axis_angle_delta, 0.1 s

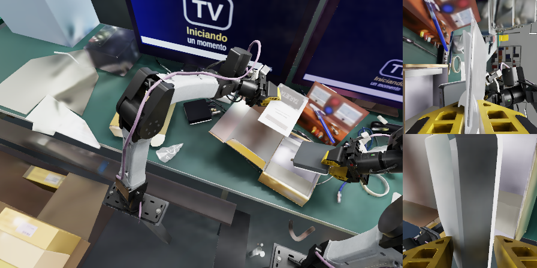R 280 -262 147, 7 65 -76, -24 -73 -65, 34. L 420 -60 226, 19 -94 -30, -4 -31 95, 8. Camera -123 -3 750, 52 20 -83, 35 -94 0

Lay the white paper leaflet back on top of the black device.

right position: 1.7 0.4 0.6; rotation: 0.58 -0.77 -0.27 5.6; gripper: 0.0
left position: 0.0 0.0 0.0; gripper: 0.0
